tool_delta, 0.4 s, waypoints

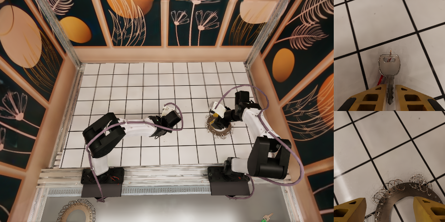R 254 849 416, -51 82 24, 42 0 91, 45. L 7 909 435, 11 79 61, 95 9 -29, 6. Camera 957, 1 88 48, 100 -2 0

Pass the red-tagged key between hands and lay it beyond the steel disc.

R581513497514523486499 L543507478467516527494
